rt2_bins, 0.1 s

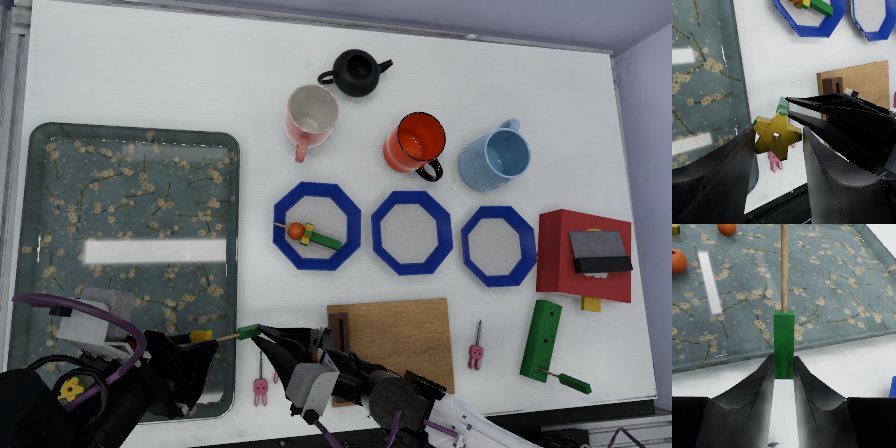R 235 175 77, 37 92 -11, 90 -33 27, 13. L 241 257 171, 66 -48 -58, -11 -82 56, 35. Camera 300 200 708, 15 -21 -97, -2 -98 21

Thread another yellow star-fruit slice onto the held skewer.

0 128 128 128 128 128 128 255 128 125 124 128 128 128 188
